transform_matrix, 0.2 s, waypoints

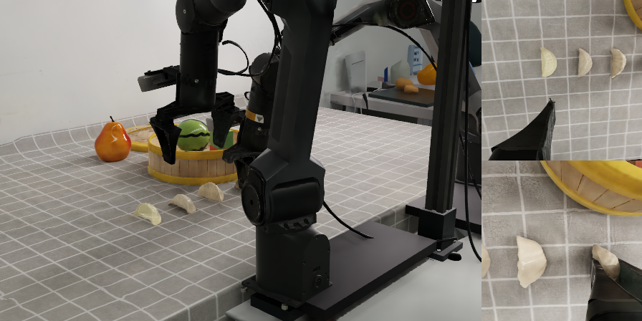R 293 45 17, 23 -2 -97, -5 -100 0, 16. L 263 209 124, 17 -7 -98, -7 -100 6, 99. Camera -479 900 401, 65 -70 -28, -73 -68 0
right matrix: 0.971 -0.048 0.232 0.293 -0.045 -0.999 -0.016 0.045 0.233 0.005 -0.973 0.017; gripper: 0.016
left matrix: 0.983 -0.066 0.173 0.263 -0.054 -0.996 -0.073 0.209 0.178 0.062 -0.982 0.124; gripper: 0.099

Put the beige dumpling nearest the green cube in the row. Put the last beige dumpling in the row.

right matrix: 0.971 -0.049 0.235 0.293 -0.047 -0.999 -0.013 0.045 0.235 0.001 -0.972 0.018; gripper: 0.044
left matrix: 0.982 -0.067 0.175 0.263 -0.055 -0.996 -0.074 0.209 0.179 0.063 -0.982 0.124; gripper: 0.100
